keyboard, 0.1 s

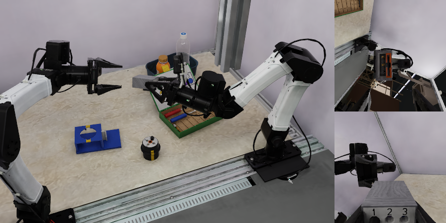R -51 614 869, -91 -17 38, 29 40 87, 58. L -155 587 866, 97 17 20, 8 -92 39, 57. Camera 909, 0 64 77, 100 1 0

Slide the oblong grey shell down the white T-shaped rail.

R> x41 L> d1 f1 x1
